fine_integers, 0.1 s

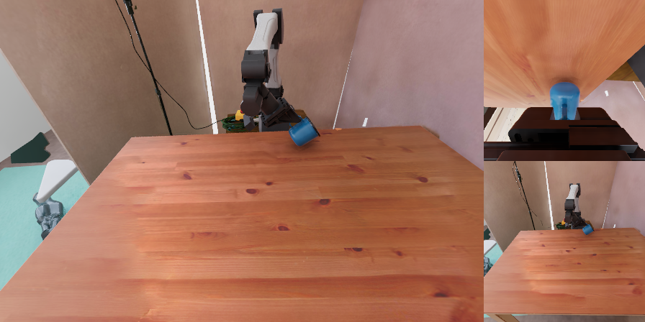R 352 22 108, 0 62 -79, -100 -1 -1, 8. Camera 994 -177 419, -80 0 -59, 4 100 -6
35183,2169,10753,-18532,18194,6290,753

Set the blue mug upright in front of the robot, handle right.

34468,-451,9411,-18083,18335,6834,0
